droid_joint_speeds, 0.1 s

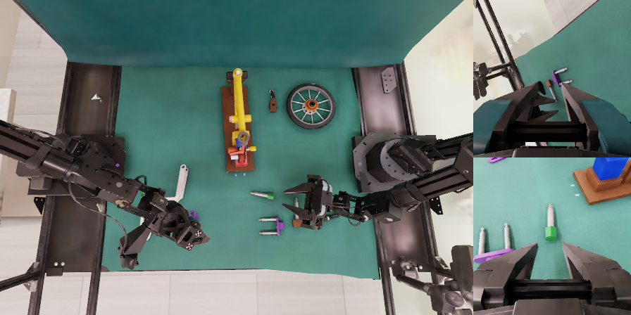R joints 40 8 60 69 -44 -25, -109 -140 50, 16 80 -57, 98 -19 0, 31. L joints -25 -11 39 -33 16 129, -204 99 183, -45 -61 -66, 38 54 -75, 29. Camera -150 25 793, 22 -2 -97, 0 -100 2

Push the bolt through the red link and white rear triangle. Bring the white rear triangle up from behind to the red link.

[0.00, 0.00, 0.00, 0.00, 0.00, 0.00, 0.49, 0.09, 0.08, -0.01, 0.28, 0.62, -0.16, 0.55]
